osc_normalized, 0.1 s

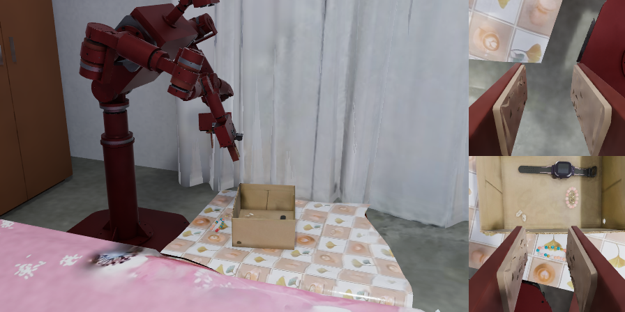R 384 -138 284, 34 9 -94, 24 -97 -1, 24. L 193 151 211, 12 -23 -97, -94 -33 -4, 27. Camera 959 -1740 905, -32 88 -34, 94 34 0

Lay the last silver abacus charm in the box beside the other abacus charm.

done
